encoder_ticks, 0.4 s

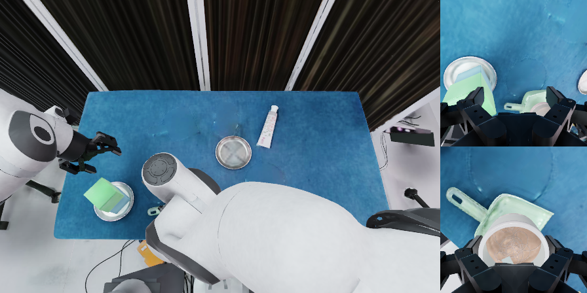R joints 33 9 15 -144 -5 153 -41, 305 101 79, 0 0 -100, 76 -66 0, 83. L joints 28 -12 -11 -149 -25 128 -41, 396 315 186, 0 -31 -95, 51 -82 27, 85. Camera 166 -11 845, 39 -1 -92, 0 -100 1
2427,2153,2218,405,1986,3792,1581,83,2363,1908,1928,357,1764,3503,1582,85

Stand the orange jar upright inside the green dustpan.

2438,2213,2203,424,1949,3829,1608,43,2364,1908,1929,358,1764,3498,1583,85
